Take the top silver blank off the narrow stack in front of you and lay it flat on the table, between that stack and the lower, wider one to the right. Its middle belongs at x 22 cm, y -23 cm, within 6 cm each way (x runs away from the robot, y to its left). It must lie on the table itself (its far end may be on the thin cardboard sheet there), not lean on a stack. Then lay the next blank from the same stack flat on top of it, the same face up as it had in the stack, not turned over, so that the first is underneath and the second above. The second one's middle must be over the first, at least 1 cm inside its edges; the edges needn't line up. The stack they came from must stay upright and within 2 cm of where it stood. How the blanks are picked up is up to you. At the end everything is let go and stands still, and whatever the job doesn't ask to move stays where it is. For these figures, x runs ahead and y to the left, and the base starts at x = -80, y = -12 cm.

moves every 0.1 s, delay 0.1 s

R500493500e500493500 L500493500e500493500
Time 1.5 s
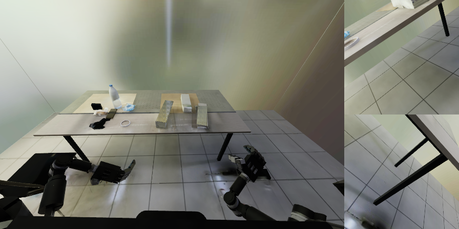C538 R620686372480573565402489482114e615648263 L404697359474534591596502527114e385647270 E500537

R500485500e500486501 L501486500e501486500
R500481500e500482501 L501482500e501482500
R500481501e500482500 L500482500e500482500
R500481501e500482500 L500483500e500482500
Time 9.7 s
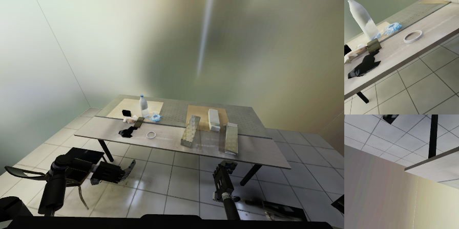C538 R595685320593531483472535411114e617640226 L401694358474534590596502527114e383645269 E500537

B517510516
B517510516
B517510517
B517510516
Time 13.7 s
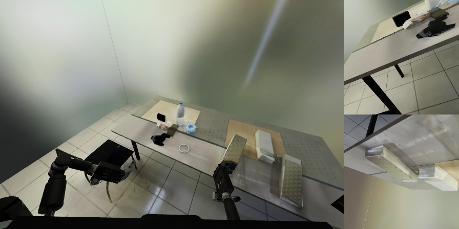C537 R595682321593531483472535411114e617636227 L401690359474534590596502527114e383641269 E500537

B517510517
B517510516
B517510516
B517510516
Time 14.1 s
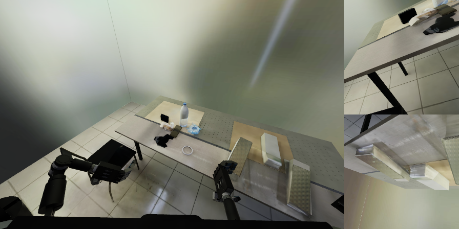C537 R596687323594531483472535411114e618641229 L401695360473534590596502528114e384646270 E500537

B517510516
B513507512
B508505508
B504503505
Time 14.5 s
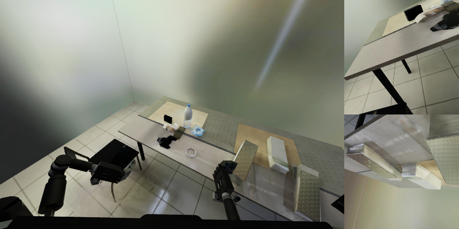C537 R592688318593531482471535411114e613642224 L398697358475534591597502526114e379648269 E500537

hold
hold
hold
hold
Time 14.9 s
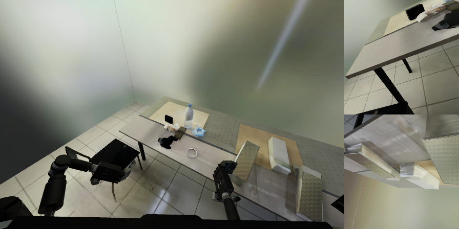C537 R592688318593531482471535411114e613642224 L398697358475534591596502526114e379648269 E500537

hold
R505502505501502499500
R511504509502503498500
R520508517504504497500
R526511524506505496500
R530512527507506495500
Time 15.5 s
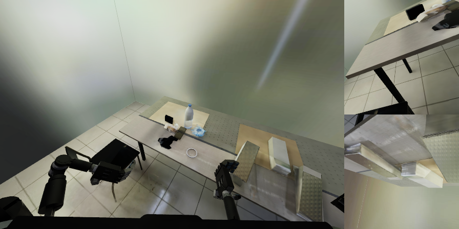C537 R597692323593530478468539414114e613644228 L398697358475534591597502526114e379648269 E500537

R531512527507507494500
R526509523505506495500
R520507519504504497500
R514505513503503498500
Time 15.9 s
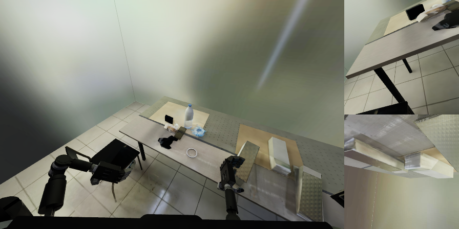C537 R609697332593525472463548421114e613646238 L398697358475534591597502526114e379648269 E500537

R510503509502502498500
R504500504
hold
hold
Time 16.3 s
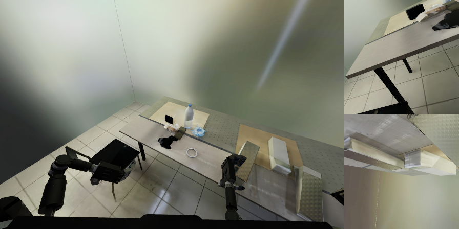C537 R613698335592524470462551423114e613647241 L398697358475534591597502526114e379648269 E500537

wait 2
R500501500
R500502501
hold
R500501500
R500502500
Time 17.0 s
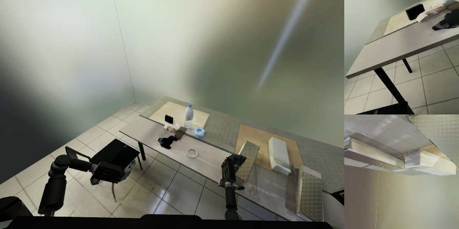C537 R613698335592524470462551423114e613647241 L398697358475534591597502526114e379648269 E500537

hold
R500501500
R500502500
hold
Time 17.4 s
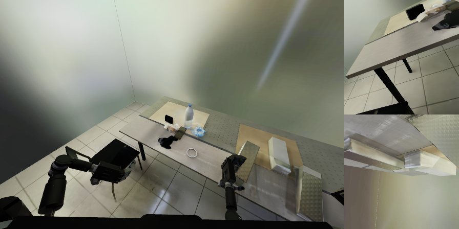C537 R613699335592524470462551423114e613647241 L398697358475534591597502526114e379648269 E500537

R499501501
R499502500
R500502500
R500502500
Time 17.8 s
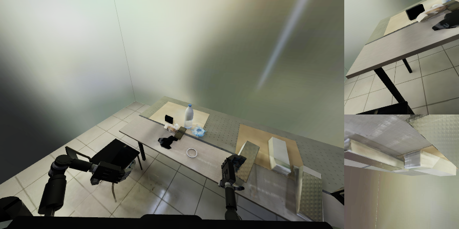C537 R613700335592524470462551423114e613647242 L398697358475534591597502526114e379648269 E500537

R500502500
hold
R500501500
R500502501
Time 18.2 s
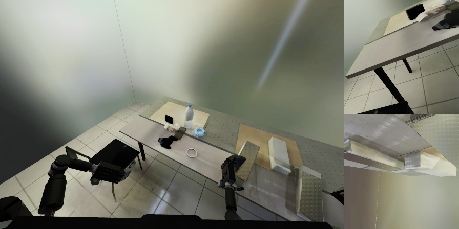C537 R613701335592524470462551423114e612647242 L398697358475534591597502526114e379648269 E500537

hold
R500501500
R500502500
hold
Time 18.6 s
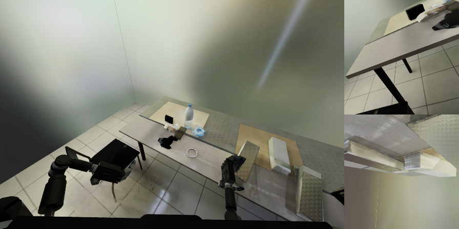C537 R613702335592524470462551423114e612647242 L398697358475534591597502526114e379648269 E500537

R500502500
R500502500
R500500500
R500500500
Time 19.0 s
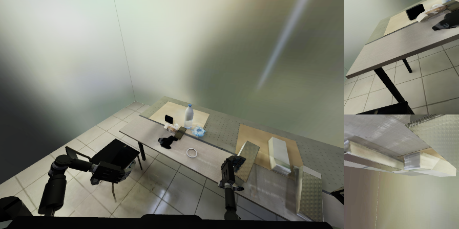C537 R613702336593523471462552423114e612647243 L398697358475534591597502526114e379648269 E500537

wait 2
R498499498
R496499496
R491500490
R487499486
R485500484
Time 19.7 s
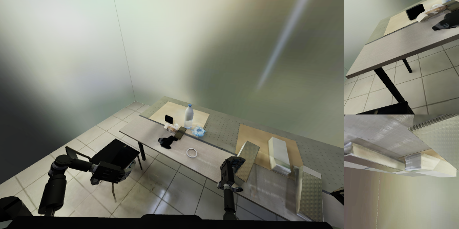C537 R611702334592524470462552423114e611647242 L398697358475534591597502526114e379648269 E500537

R485500484
R485500484
R485499484
R487499486501499500500
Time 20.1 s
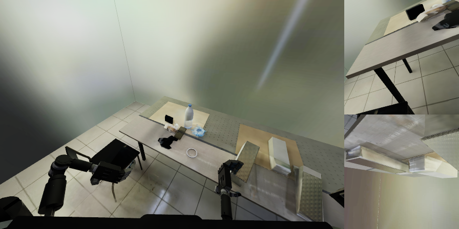C537 R604702327592524470462552423114e607647239 L398697358475534591597502526114e379648269 E500537

R489499488501499499500
R493499493502498496500
R494499497503497495500
R489502497504492494500
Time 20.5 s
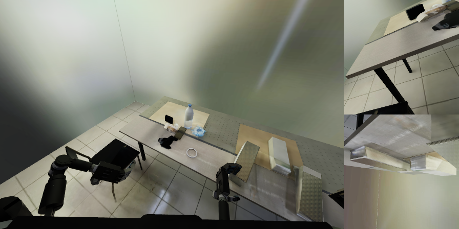C537 R600702322594521473465554423114e604647237 L398697358475534591597502526114e379648269 E500537

R483505498504488493500
R486504498503490494500
R490502499503493496500
R495501500502497498500
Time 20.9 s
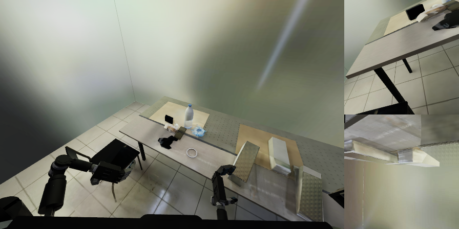C537 R595704321598514487481560423114e603647237 L398697358475534591597502526114e379648269 E500537

hold
hold
hold
hold
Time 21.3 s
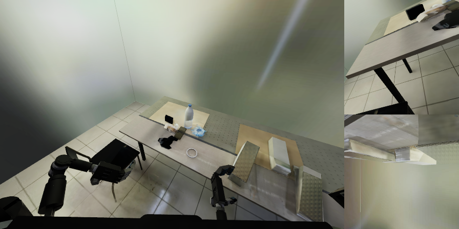C537 R594704321598513489483561423114e603647238 L398697358475534591597502526114e379648269 E500537

R506499504499501501500
R511498508498502502500
R520497515497505503500
R527496520497507505500
R530496522497507506500
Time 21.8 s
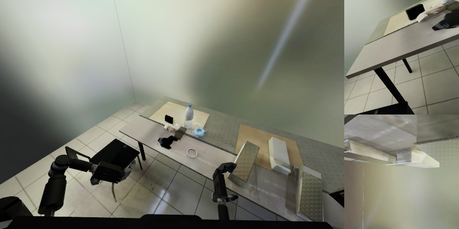C537 R599703326597517484476559422114e607647239 L398697358475534591597502526114e379648269 E500537

R530496523497507505500
R525496519497506504500
R520497516497504504500
R514498511498503503500
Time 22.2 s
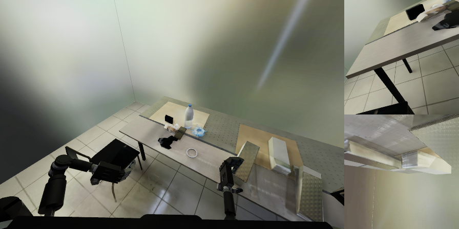C537 R611701334594523474465553423114e612647242 L398697358475534591597502526114e379648269 E500537

R510499507
R504500503
hold
hold
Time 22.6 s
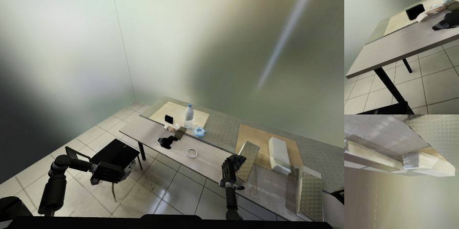C537 R614701337593524471462552423114e614647243 L398697358475534591597502526114e379648269 E500537

hold
R500500500
R500501500
hold
R500502500
R500503500
hold
R500501500
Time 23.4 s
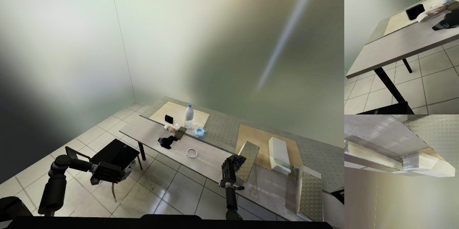C537 R615702337593524471463552423114e614647243 L398697358475534591597502526114e379648269 E500537

R500502500
hold
hold
hold
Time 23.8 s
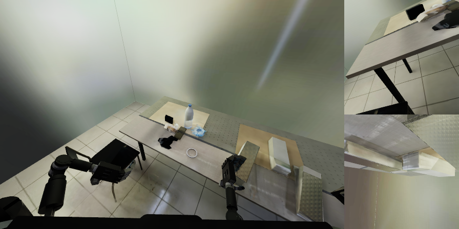C537 R615702337593524471463552423114e614647243 L398697358475534591597502526114e379648269 E500537

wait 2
R499499499
R497498497
R492498491
R487499487
R486500484
R485499484
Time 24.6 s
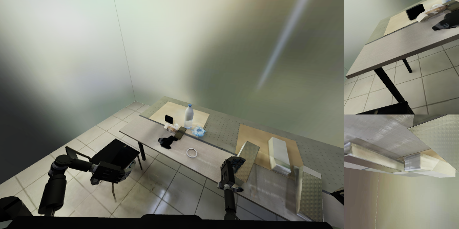C537 R612702334593525471462552423114e612647242 L398697358475534591597502526114e379648269 E500537

R485499484
R485500484
R486499485
R487499487501500499500
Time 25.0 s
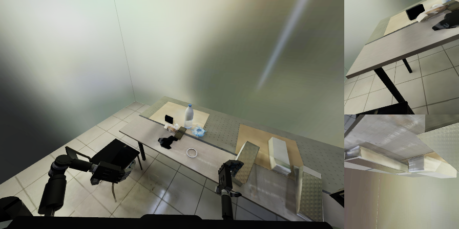C537 R605702327593525471462552423114e608647238 L398697358475534591597502526114e379648269 E500537

R491499492502499496500
R495498496503497494500
R490501498504492493500
R483504498505488493500
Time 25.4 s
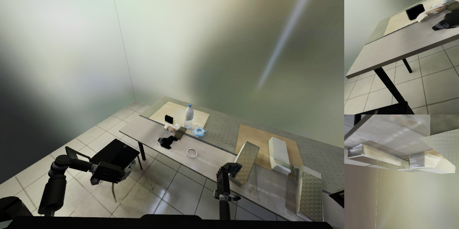C537 R601703323595520475468556423114e605647237 L398697358475534591597502526114e379648269 E500537

R485503498504490495500
R490501499502493496500
R495500500501497498500
R498500500
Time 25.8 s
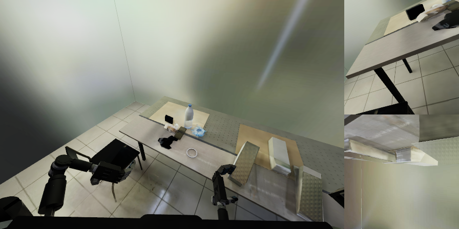C537 R596704322598514488482561423114e605647238 L398697358475534591597502526114e379648269 E500537

hold
hold
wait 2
R506498504499502501500
R512496508498504502500
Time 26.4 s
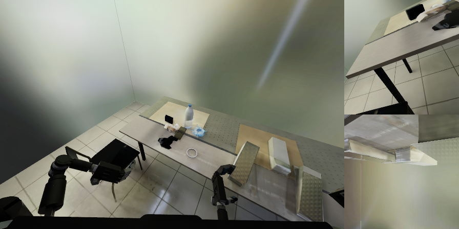C537 R596704322598515488481561423114e605648238 L398697358475534591597502526114e379648269 E500537

R521495513497507504500
R527495517496509506500
R526495517496508506500
R522495515497507505500
